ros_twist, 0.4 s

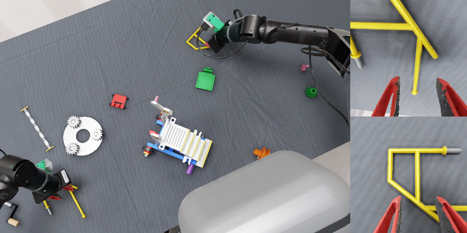R 602 -267 57, 50 19 -84, 39 -92 2, 36. L 335 400 58, -29 -2 -96, 13 -99 -2, 35. Camera 217 68 923, 21 -10 -97, -44 -90 0

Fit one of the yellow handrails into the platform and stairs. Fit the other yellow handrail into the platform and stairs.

right_twist: {linear: {x: 0.004, y: 0.000, z: -0.004}, angular: {x: -0.01, y: 0.01, z: -0.02}}
right_gripper: {position: 0.037}
left_twist: {linear: {x: 0.000, y: 0.000, z: 0.000}, angular: {x: 0.00, y: 0.00, z: 0.00}}
left_gripper: {position: 0.034}
